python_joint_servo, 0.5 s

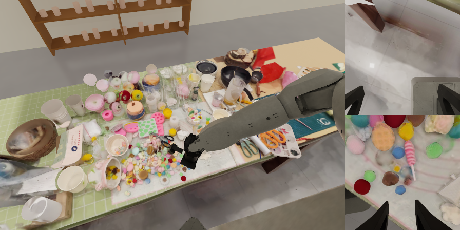R joints -44 -63 94 107 -99 -44 -38, 351 -270 55, 1 0 -100, 42 -91 0, 32. L joints -27 50 -21 -108 65 30 -32, 327 330 21, 43 0 -90, 0 -100 0, 89. Torso joints -66. Base. Head -40 54. Camera 182 5 861, 44 -40 -80, -65 -76 2
right.servo_j([-0.771, -1.093, 1.648, 1.867, -1.736, -0.766, -0.669])
right.gripper.move(0.032)
left.servo_j([-0.463, 0.870, -0.371, -1.889, 1.127, 0.525, -0.559])
left.gripper.move(0.089)
torso.move(-0.066)
base.move(0.000, 0.000, 0.000)
head.move(-0.696, 0.935)

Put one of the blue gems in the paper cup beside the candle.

right.servo_j([-0.765, -1.089, 1.650, 1.860, -1.724, -0.756, -0.659])
